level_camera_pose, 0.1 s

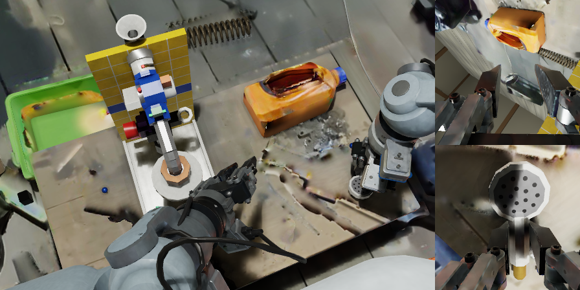R 293 971 340, 0 100 -1, -97 0 23, 20. L 41 744 274, 38 61 70, -80 59 -9, 34. Camera 984, 0 92 38, 100 0 0
R573743335500600499403500523020 L510686319538561570420559491034

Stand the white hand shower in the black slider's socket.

R573743335499600499403500523000 L510686319538561570420559491033
